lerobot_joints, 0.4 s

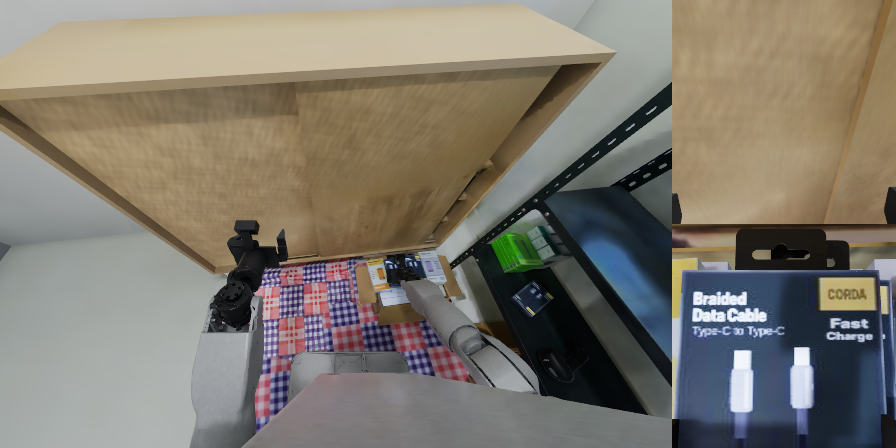R joints -12 -15 30 40 -29 -14 -2, 537 -253 -125, 53 5 -84, 9 -100 0, 84. L joints -27 4 4 -138 5 41 0, 446 245 432, 94 -1 -35, -1 -100 0, 89. Torso joints -444. Base. Camera 160 58 932, 53 0 -85, 0 -100 0
{"right_j1.pos": -11.7, "right_j2.pos": -15.3, "right_j3.pos": 29.5, "right_j4.pos": 39.7, "right_j5.pos": -29.1, "right_j6.pos": -13.5, "right_j7.pos": -2.0, "right_grip.pos": 93, "left_j1.pos": -27.4, "left_j2.pos": 4.1, "left_j3.pos": 3.9, "left_j4.pos": -137.8, "left_j5.pos": 5.3, "left_j6.pos": 41.3, "left_j7.pos": 0.3, "left_grip.pos": 99, "t1.pos": -444.4, "forward.pos": 0.0, "left.pos": 0.0, "turn_left.pos": 0.0}

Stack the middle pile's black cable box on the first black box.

{"right_j1.pos": -8.1, "right_j2.pos": -17.5, "right_j3.pos": 28.1, "right_j4.pos": 52.0, "right_j5.pos": -30.4, "right_j6.pos": -20.4, "right_j7.pos": -5.1, "right_grip.pos": 88, "left_j1.pos": -27.4, "left_j2.pos": 4.1, "left_j3.pos": 3.9, "left_j4.pos": -137.8, "left_j5.pos": 5.3, "left_j6.pos": 41.3, "left_j7.pos": 0.3, "left_grip.pos": 99, "t1.pos": -444.4, "forward.pos": 0.0, "left.pos": 0.0, "turn_left.pos": 0.0}
